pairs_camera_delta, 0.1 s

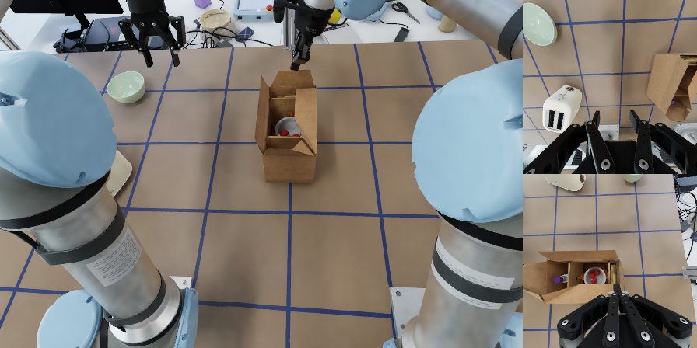R 89 -285 768, -18 46 87, 8 -87 48, 0. L -232 -263 692, 5 73 68, 99 3 -11, 62. Camera 775, -8 -49 -87

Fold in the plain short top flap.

R: position x=-3 y=-18 z=+16 rotation rx=-0.2 ry=+0.0 rz=+0.0 grip=-1 | L: position x=+0 y=+0 z=+0 grip=-1
